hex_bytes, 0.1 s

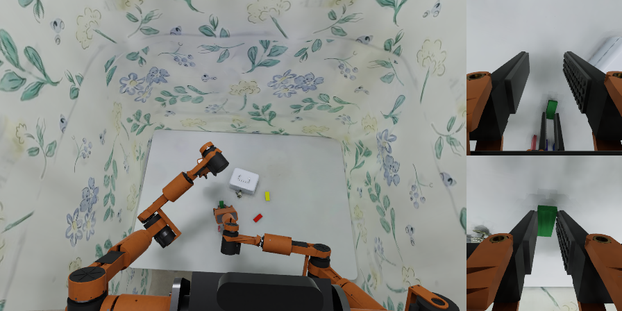R -55 1286 380, -14 87 46, -98 -6 -19, 18. L -105 1194 502, -4 99 12, 95 0 31, 34. Camera 1327, 0 89 45, 100 0 0

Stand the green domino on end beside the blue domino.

7B979170B7AC8679CBEF780080080080080080084D
